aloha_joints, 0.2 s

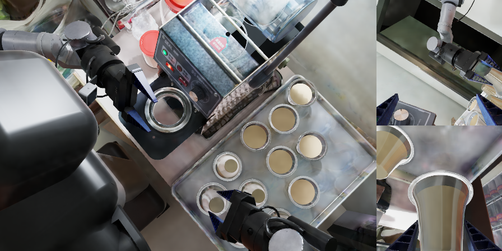R joints 17 -93 -7 -114 -121 72 -19, 195 -302 162, -13 47 -87, -90 -43 -10, 56. L joints -2 45 -28 -126 143 45 -109, 209 -34 317, -1 -96 26, -50 -22 -83, 102. Camera 191 -191 951, 11 13 -99, 76 -65 0
[-0.043, 0.789, -0.497, -2.193, 2.488, 0.779, -1.895, 0.99, 0.291, -1.631, -0.120, -1.988, -2.107, 1.263, -0.333, 0.55]

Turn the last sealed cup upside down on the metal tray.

[-0.042, 0.789, -0.497, -2.193, 2.488, 0.780, -1.894, 1.00, 0.054, -1.614, 0.160, -1.935, -2.002, 1.258, -0.274, 0.52]
